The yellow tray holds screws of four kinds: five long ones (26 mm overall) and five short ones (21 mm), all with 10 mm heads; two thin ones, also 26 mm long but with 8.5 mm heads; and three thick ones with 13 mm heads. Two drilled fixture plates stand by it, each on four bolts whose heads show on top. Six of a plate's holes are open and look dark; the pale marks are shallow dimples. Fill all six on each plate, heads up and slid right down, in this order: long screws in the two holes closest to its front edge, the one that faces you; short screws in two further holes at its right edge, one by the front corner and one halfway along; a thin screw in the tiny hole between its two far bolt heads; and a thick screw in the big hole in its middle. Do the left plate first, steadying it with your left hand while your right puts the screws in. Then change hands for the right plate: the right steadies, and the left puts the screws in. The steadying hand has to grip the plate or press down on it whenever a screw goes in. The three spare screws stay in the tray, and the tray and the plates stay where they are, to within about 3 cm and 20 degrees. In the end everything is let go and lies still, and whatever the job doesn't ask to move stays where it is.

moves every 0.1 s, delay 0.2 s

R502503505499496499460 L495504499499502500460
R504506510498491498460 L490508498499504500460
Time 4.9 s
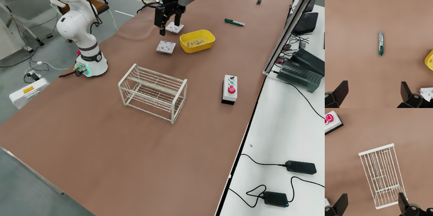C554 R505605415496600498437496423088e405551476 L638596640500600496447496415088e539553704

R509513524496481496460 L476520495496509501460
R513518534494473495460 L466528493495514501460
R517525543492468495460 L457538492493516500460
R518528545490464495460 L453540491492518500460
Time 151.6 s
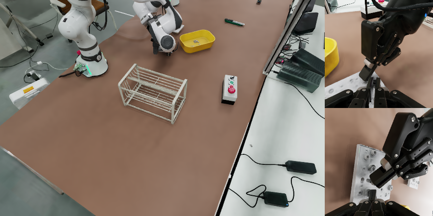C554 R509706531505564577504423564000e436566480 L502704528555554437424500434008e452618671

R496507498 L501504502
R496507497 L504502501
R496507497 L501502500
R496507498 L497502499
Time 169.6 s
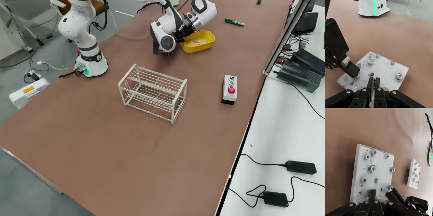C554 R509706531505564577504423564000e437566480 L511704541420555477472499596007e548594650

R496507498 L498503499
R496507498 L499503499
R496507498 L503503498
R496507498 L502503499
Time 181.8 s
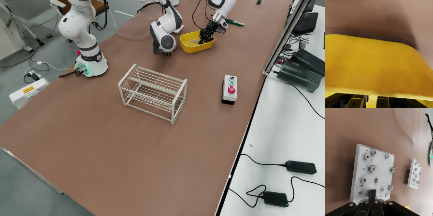C554 R509706531505564576504423564000e437566480 L566716551449580469551500414016e545591650

L500500500500500500488
L500500500500500500489
L498493500500500500489
L497485500500500500489
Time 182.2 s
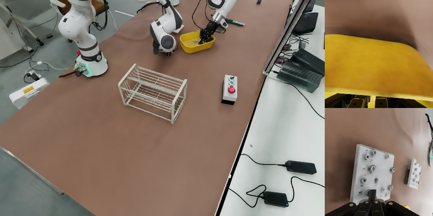C554 R509706531505564576504423564000e437566480 L566716551449580469551500414011e545590651

L484471498498503498490
L472462497495506496490
L461466495485517487490
L460477495476526480490
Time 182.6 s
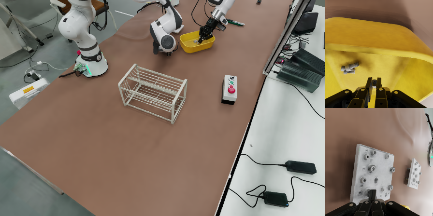C554 R509706531505564576504423564000e437566480 L561705549449580468547495412011e541584654

L462487497475528478490
L466489496475529477490
L470491496476529475490
L470493496477529475490
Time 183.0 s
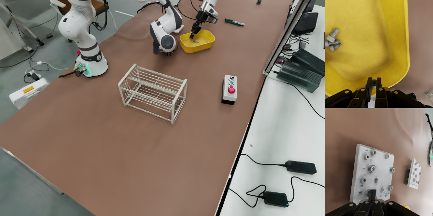C554 R509706531505564576504423564000e437566480 L545697546460581458497453412011e533574660

L471496497479528474490
L473496495480527474490
L475498496482526474490
L477499496485523476490
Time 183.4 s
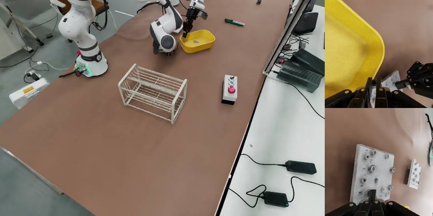C554 R509706531505564576504423564000e437566480 L532695543471580447442441444011e528570663

L487499498491513485490
L488501498492512486490e504504497
L487501496491516483490e505505495
L488501497493510488490
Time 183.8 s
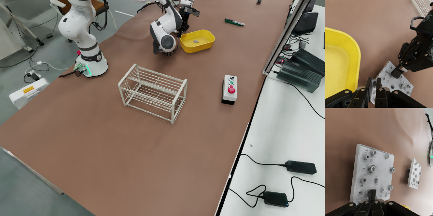C554 R509706531505564576504423564000e437566480 L525694542478578441415455473011e526570662

L487502497493511487490
L490502497493513485490
L490503497494510488490
L486505496494510486490
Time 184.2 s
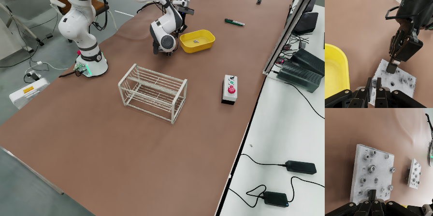C554 R509706531505564576504423564000e437566480 L520695541482575437404473494011e524572660

L488506496493513482490
L484510495493511485490
L485514496495508489490
L497512497497504495490
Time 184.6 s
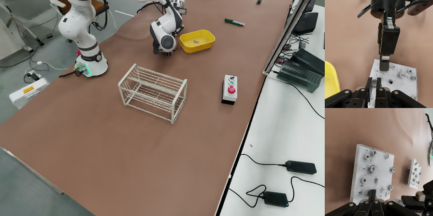C554 R509706531505564576504423564000e437566480 L512698540488573433401495512011e515574658

L503507497
L503501498
L500499498
hold
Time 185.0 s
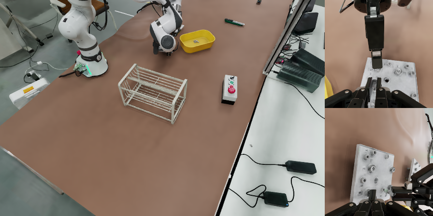C554 R509706531505564576504423564000e437566480 L512702539489572432401499516011e509577656

hold
hold
hold
R499502499 L496501497
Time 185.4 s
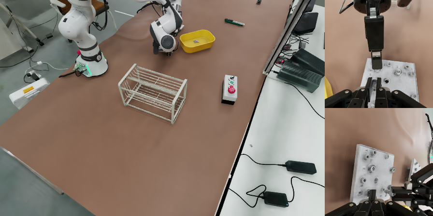C554 R509706531505564576504423564000e437566480 L511701539488572432401499516011e509577656

R498503499 L491502496
R497504499 L486503494
R497505498 L486503494
R496506498 L490503494
R496507497 L494503496
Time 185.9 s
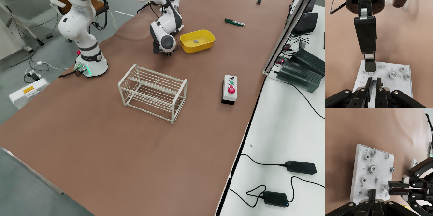C554 R509706531505564576504423564000e437566480 L506702537488572432401499516011e507579655

R496507497 L498503499
R496507498 L499503501
R496507498 L501503502
R496507497 L503502502
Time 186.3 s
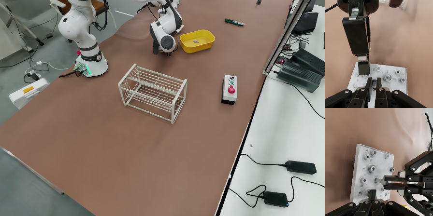C554 R509706531505564577504423564000e437566480 L505704536489572432401499516011e505580654

R496507498 L501501501
R496507498 L497501500
R496507497 L499501500
R496507498 L503502500
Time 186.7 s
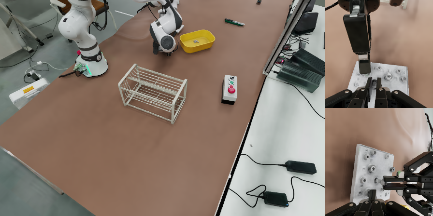C554 R509706531505564577504423564000e437566480 L505704536488572431401499516011e505580654

R496507497 L501501499
R496507497 L497501499
R496507498 L500501499
R496507498 L503501500
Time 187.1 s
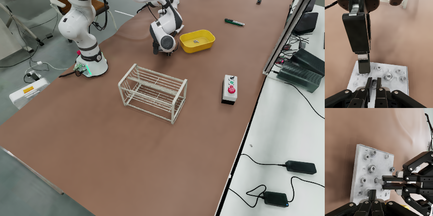C554 R509706531505564577504423564000e437566480 L505705536488572431401499516011e505581653

R496507497 L501501499
R496507497 L497500499
R496507498 L499501499
R496507498 L500501500
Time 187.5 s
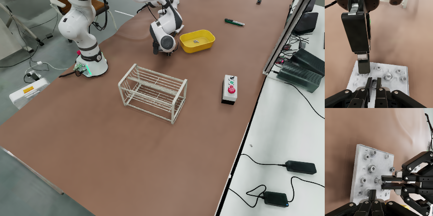C554 R509706531505564577504423564000e437566480 L505705536489572432401499516011e505581653

R496507497
R496507497
R496507498
R496507498
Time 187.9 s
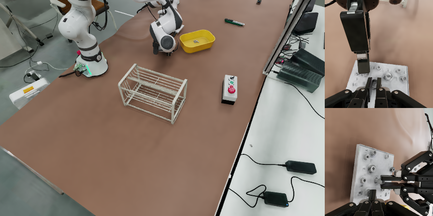C554 R509706531505564577504423564000e437566480 L505705536488572432401499516011e505581653

R496507497
R496507497
R496507498
R496507498
R496507497
R496507497
R496507498
R496507498
R496507497
R496507498 L500501500
R496507498 L500502500
R496507498 L500503500500500500514
R496507498 L500504500500500500506
R496507498 L500503500500500500506
R496507498 L501501500
R496507498
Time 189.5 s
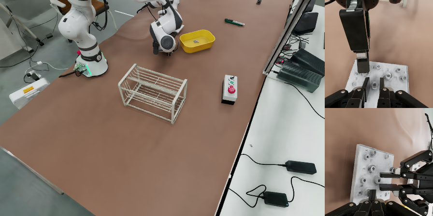C554 R509706531505564577504423564000e437566480 L505706536488572431401499516017e504581653

R496507498
R498504499
R500501500
hold
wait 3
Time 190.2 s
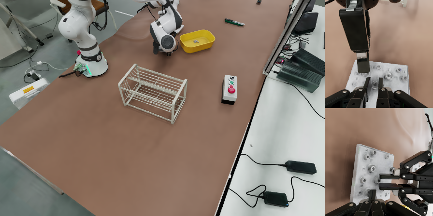C554 R509706531505564576504423564000e436565480 L505706536488572431401499516017e505581653

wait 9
R499497499 L500496500
R499493498 L500492501
R499482493 L501481506
R499471489 L501475512
R497466480501500500540 L503471521500500500523
R496469474501500500540 L504474527500500500523
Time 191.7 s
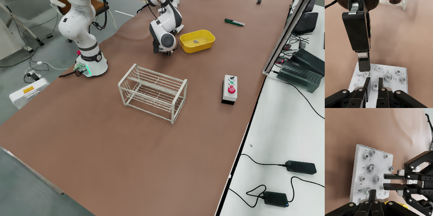C554 R510700529505565576504424565000e433563480 L505700538489572431401500516017e506577657

R496475471501499500537 L504480530500501500519
R496479473501499500528 L504482529500501500509
R497485479501500501520 L503488523
R497488484501500500511 L502492518
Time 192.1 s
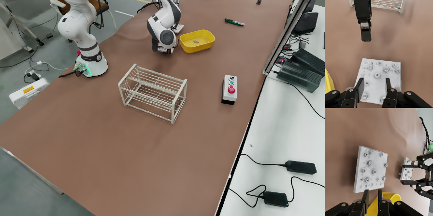C554 R509691517505565576504424565029e425559479 L507690549489572432401500516040e508568666

R498492491 L501497510
R499493495 L501498506
R499496498 L500499502
R499496499
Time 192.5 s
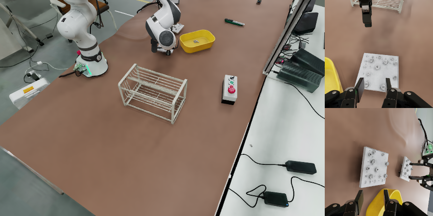C554 R508688512506564576504424564040e423558478 L508688554489572432401500516040e509564671

R499496500
R499496500
R499496500
R499496500
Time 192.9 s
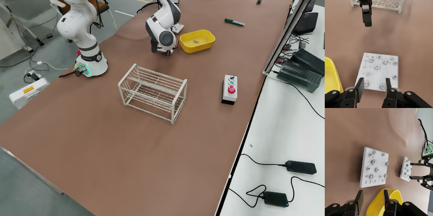C554 R508688512505564576504424564040e423557478 L508688554489572432401500516040e509563671

R500497500
hold
hold
hold
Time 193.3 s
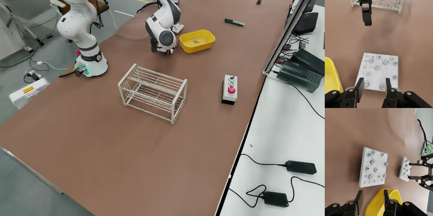C554 R508687512505564577504423564040e423557478 L508688554489572432401500516040e509563671

hold
hold
hold
hold
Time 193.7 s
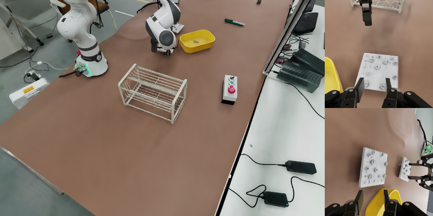C554 R508687512505564577504423564040e423557478 L508688554489572432401500516040e509563671

hold
hold
hold
hold
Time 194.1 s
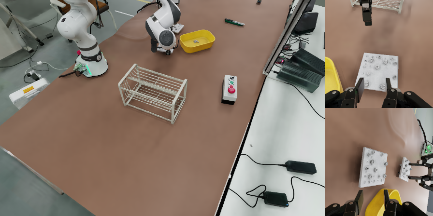C554 R508687512505564577504423564040e423557478 L508688554488572432401500516040e509563671

hold
hold
hold
hold
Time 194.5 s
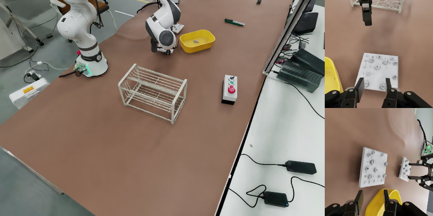C554 R508687512505564577504423564040e423557478 L508688554488572432401500516040e509563671

done
